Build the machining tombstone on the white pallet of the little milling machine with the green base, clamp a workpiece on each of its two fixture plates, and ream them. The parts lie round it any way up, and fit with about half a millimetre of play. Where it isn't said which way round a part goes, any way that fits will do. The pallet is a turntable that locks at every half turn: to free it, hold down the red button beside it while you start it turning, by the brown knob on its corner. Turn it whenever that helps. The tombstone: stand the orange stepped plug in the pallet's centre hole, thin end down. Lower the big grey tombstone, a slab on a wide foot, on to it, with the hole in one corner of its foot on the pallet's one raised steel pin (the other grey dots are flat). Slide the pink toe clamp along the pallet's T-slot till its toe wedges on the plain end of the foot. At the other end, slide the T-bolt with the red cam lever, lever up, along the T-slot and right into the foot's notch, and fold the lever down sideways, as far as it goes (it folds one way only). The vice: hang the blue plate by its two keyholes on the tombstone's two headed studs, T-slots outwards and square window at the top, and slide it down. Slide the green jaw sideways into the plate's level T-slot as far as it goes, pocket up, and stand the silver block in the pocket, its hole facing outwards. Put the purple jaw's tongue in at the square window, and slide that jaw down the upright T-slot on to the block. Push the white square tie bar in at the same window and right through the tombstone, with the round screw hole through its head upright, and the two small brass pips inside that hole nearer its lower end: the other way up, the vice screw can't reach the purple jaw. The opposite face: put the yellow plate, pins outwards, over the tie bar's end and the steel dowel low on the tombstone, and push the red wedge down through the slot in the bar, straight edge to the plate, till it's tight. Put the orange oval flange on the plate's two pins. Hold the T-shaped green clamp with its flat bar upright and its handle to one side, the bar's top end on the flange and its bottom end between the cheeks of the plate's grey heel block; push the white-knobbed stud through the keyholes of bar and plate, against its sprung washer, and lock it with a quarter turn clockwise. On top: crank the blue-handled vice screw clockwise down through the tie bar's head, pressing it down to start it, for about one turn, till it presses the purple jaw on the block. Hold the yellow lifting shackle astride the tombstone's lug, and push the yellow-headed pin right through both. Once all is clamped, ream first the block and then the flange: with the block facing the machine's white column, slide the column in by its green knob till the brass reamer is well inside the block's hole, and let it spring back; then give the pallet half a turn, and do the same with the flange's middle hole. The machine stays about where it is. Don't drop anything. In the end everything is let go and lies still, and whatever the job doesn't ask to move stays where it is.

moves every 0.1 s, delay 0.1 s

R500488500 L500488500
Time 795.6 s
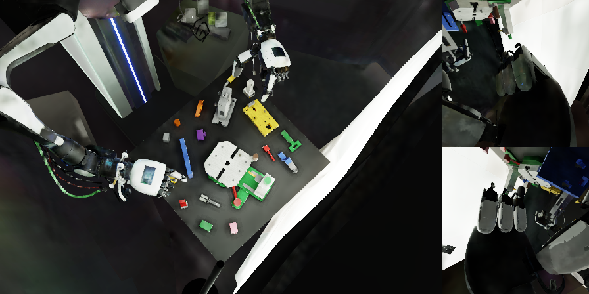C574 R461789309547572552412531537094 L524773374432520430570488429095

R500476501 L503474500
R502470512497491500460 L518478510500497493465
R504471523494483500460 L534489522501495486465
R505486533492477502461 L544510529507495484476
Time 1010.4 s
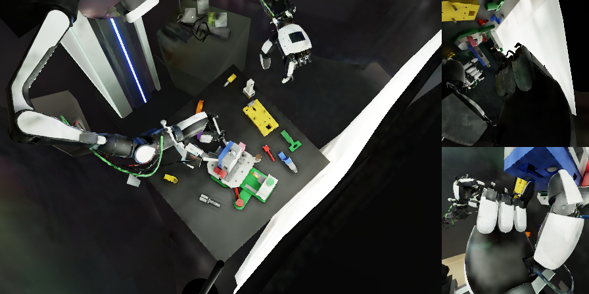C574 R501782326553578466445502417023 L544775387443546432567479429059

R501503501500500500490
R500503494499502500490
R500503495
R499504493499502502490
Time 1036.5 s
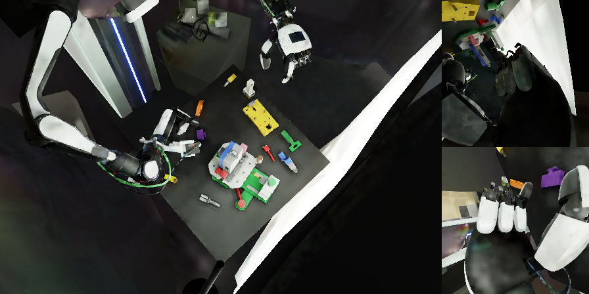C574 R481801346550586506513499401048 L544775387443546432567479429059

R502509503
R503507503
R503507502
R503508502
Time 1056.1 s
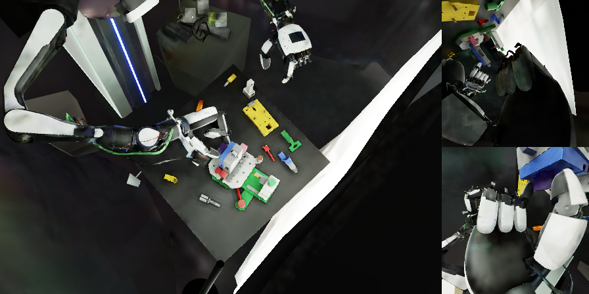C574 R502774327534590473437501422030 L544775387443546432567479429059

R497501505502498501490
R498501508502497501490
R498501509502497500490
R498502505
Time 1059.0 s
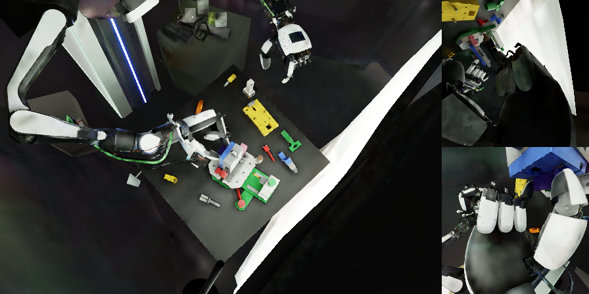C574 R502779327537589473438502421030 L544775387443546432567479429060

hold
R497506500503502504490
R494510500505503508490
R497507507505499506490
R500506513504495502490
R501506508502496501490
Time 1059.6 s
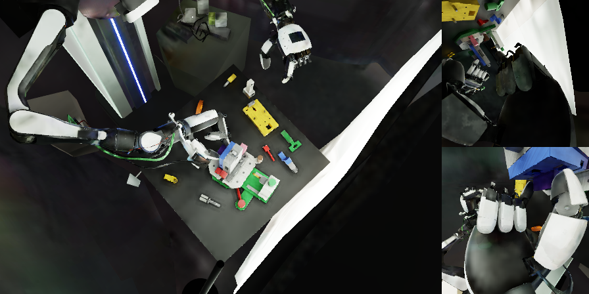C574 R502779327533591476438502422030 L544775387443546432567479429060

R501505502500499501490
R499506494499503502490
R497507488498505502490
R495507490499505503490
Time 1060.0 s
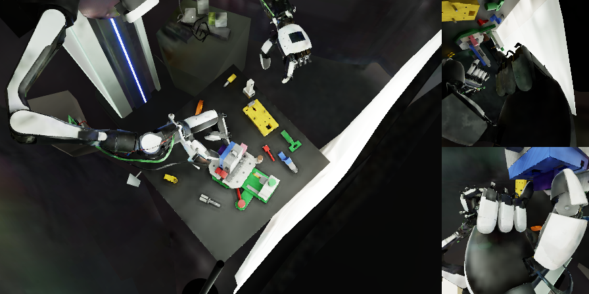C574 R502779327533591476438502421030 L544775387443546432567479429060

R494509493499505503490
R495508499501502503490
R496508505502499503490
R497508508502498502490
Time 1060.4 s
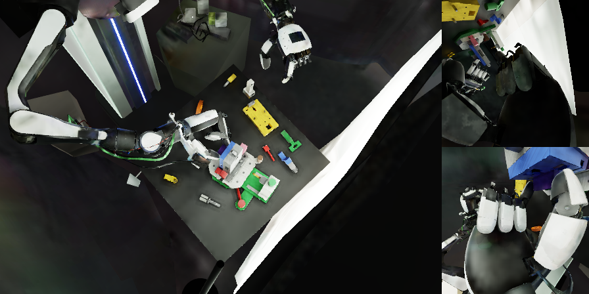C574 R502779328533591476437502422030 L544775387443546432567479429060

R497507508502498502490
R497508504502499503490
R497509500502501503490
R497509498501501503490
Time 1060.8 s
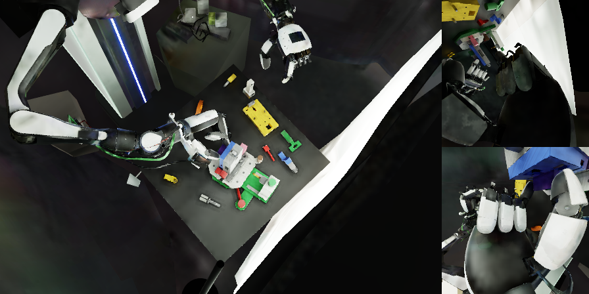C574 R502779328533591476438502422030 L544775387443546432567479429060

R498506499499500501490
R499503500499500499490
R499504500
R499504500
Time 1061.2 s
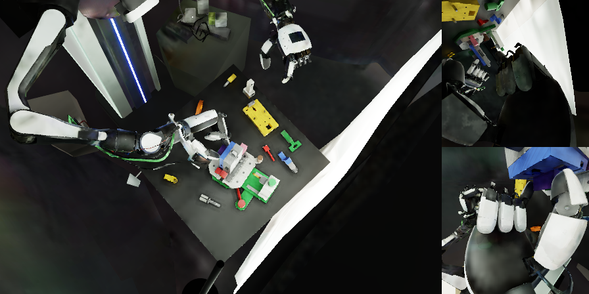C574 R502779327534591475438502421030 L544775387443546432567479429060

R499504500
R499504500
R499504500
R499504500
R499504500
R499504500
R499503500500500501530
R500502500500500501530
R500502500500501501524
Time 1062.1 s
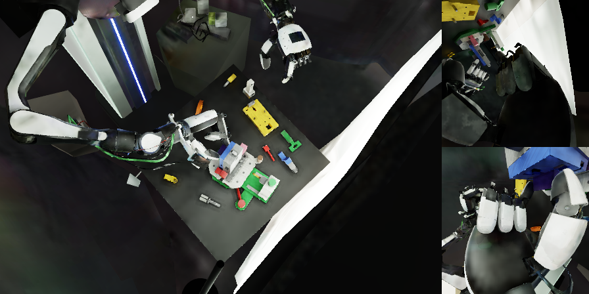C574 R502780327533591476438502422035 L544775387443546432567479429060

R500500501500500499514
R500499502500499499509
R499500502501499500507
R500499502500499500505
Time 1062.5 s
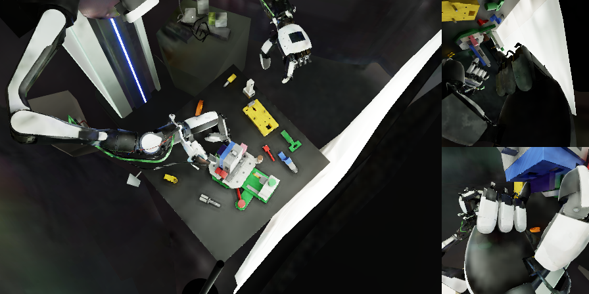C574 R502780327533591475437501422048 L544775387443546432567479429060

R500499501500499500505
R500499501500499500505
hold
hold
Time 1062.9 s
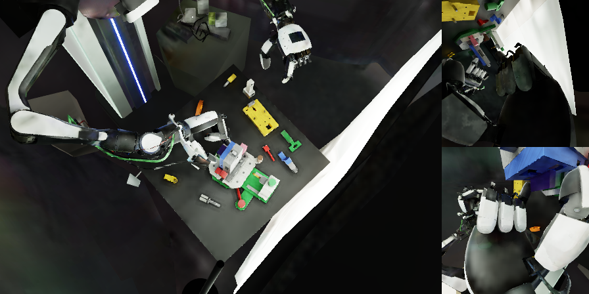C574 R502780327533591475438501422049 L544775387443546432567479429060

hold
R496488503 L493499506504498499477
R492476506 L486497512509496499477
R483468502507505498509 L477495515513495498485
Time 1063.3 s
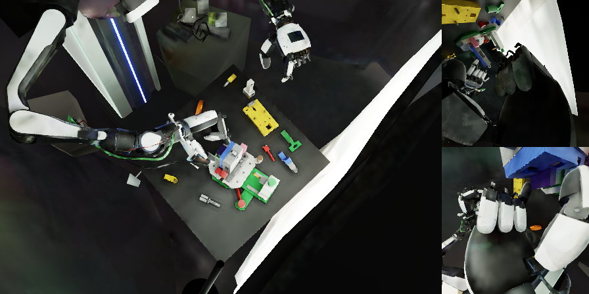C574 R500777329531592476438501422049 L542776389445551434568482429045

R474468496514510498509 L474494515515494497495
R469481486521515502507 L471509504515501497500
R469492480524517504506 L469525493514508498500
R471500478525518505505 L472537486511511502500
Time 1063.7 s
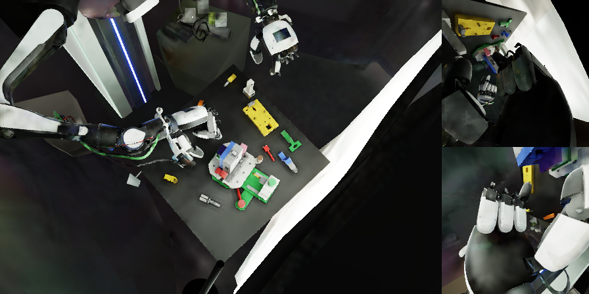C574 R492770328529596494428517433053 L535777392452568444568489427040

R471504476524518506505 L474541484508510506500
R472506477524518506500 L483536488506507504500
R472507476524519506500 L489529491503503502500
R472508476524520506500 L493517495
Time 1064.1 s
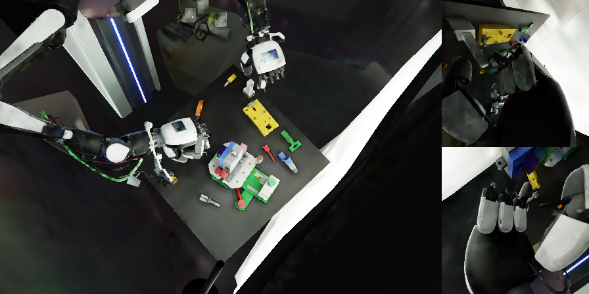C574 R481771321524593527412532466054 L527792387444571458559500419040

R472509477524520506500 L496507497
R471509476523520506500 L499501499
R471509476522520506500
R470509476522521506500
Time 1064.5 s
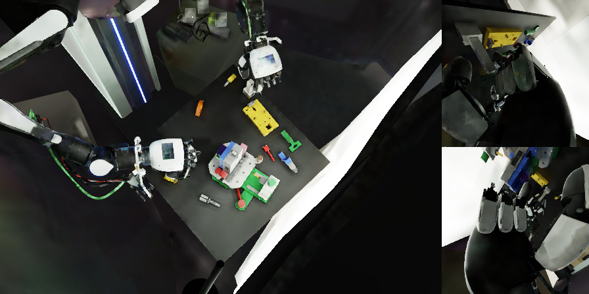C574 R471774314528581551405531502054 L526794387443571459559500419040

R470509476522522506500
R468509475520523506500
R466509475519523506500
R464509475518523507500
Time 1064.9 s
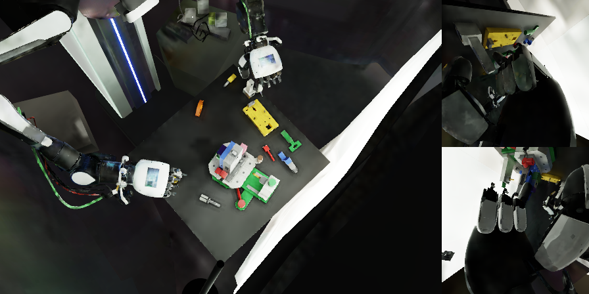C574 R462777308540567563409521536054 L526794387443571458559500419040

R463509474516523508500
R465507476509519508500
R468506479503514508500
R481502488501507505500
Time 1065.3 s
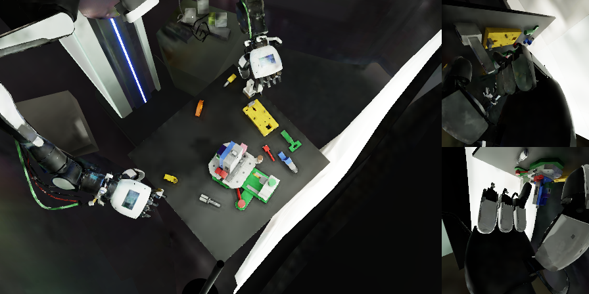C574 R449780299553558562422504563054 L526794387443571458559500419040

R492500495
R498500499
hold
hold
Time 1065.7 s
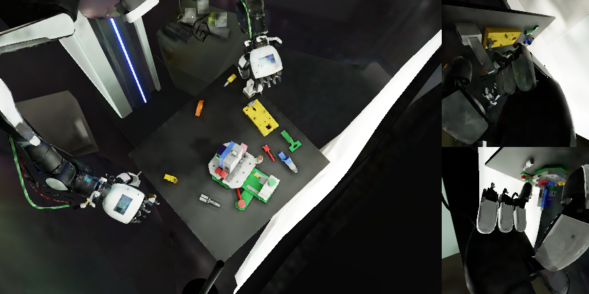C574 R446780297554560560425501566054 L526794387443571458559500419040

L499506498500500500495
L498511498500499501495
L496513498
L495509498
L496507498
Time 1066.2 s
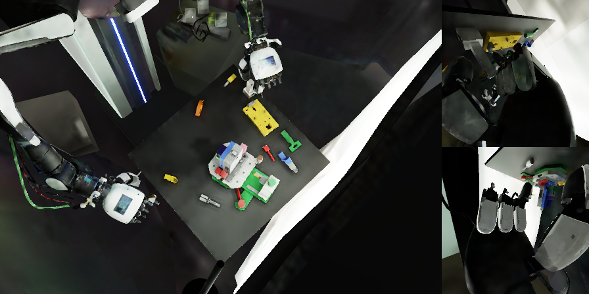C574 R445780297554560560425501566054 L526797386443571458560500420037

L498507498500499500500
L497509498
L495509498
L496509498
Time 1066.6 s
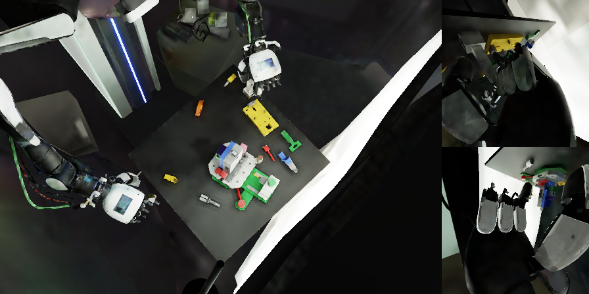C574 R445780297554560560425501566054 L526799386444571457561500421037

L497506499
L498503499500499500465
L499502500500499500465
L498501500500500501481
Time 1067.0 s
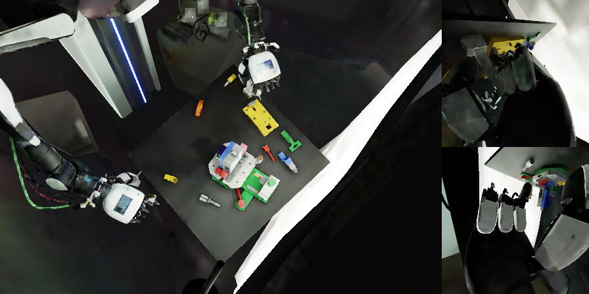C574 R445780297554560560425501566054 L526801385445571456562500421014

L497501500500501501490
L498501500500500501490
L499501500500500500490
hold
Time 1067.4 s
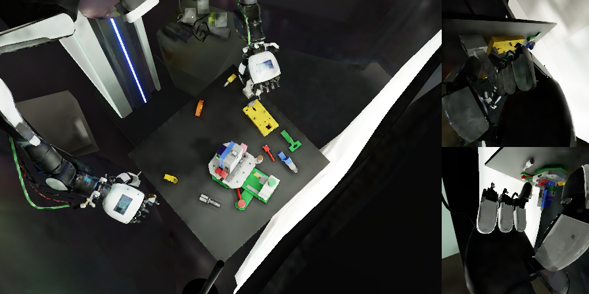C574 R445780297554560560425501566054 L525801385444571456562500421014

hold
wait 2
L500487500
L500474500
L492460488493504494490
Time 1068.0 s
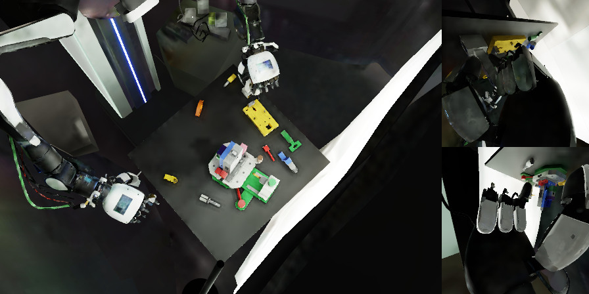C574 R445780297554560560425501566054 L524799386443571458561501421014

L487452477485508488490
L475457465481513485490
L468465459481517482490
L463471455479517483490
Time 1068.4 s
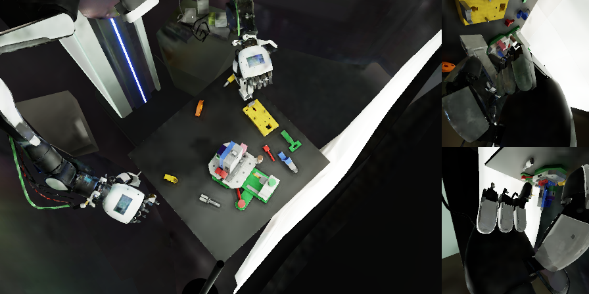C574 R445780297554560560425501566054 L517782374452573451544472415014

L460473453478517484490
L460475452477515484490
L459474451475514484490
L459474451473512486490
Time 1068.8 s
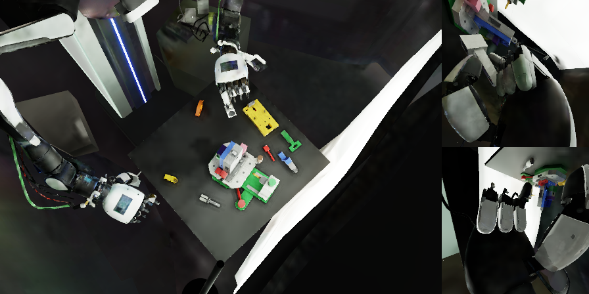C574 R445780297554560560425501566054 L505773359457569441518443420014

L458473450472511488490
L459473451474508491490
L461473452475506492490
L467477461481505496490
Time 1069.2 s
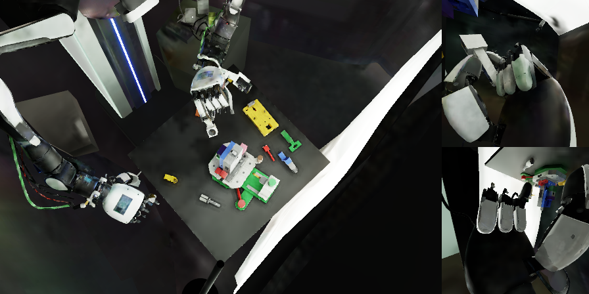C574 R445780297554560560425501566054 L491763341461552424497417444014

L474481470487504500490
L486489484494502501490
L496494493497500500490
L501497498
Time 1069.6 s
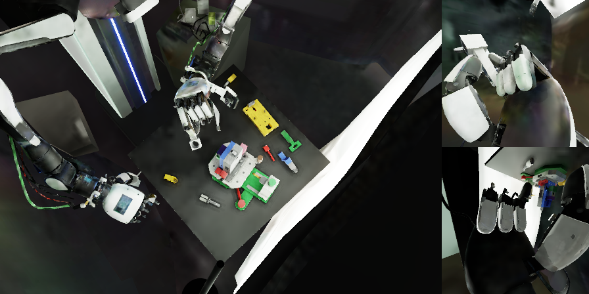C574 R445780297554560560425501566054 L482757331457541420493410457014

L502497499
L502497500
L502497500
L501498500
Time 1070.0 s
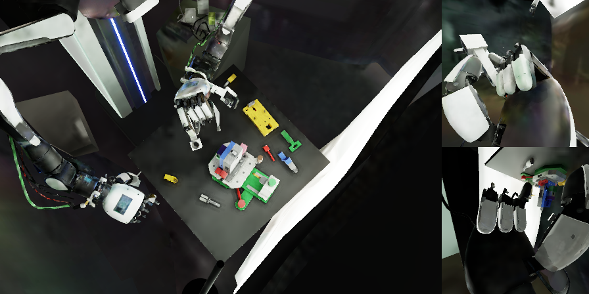C574 R445780297554560560425501566054 L482757331458541419493410458014

hold
hold
hold
R507503509505503499491 L504507506503503495490
R515506519509506498491 L508514511506506491490
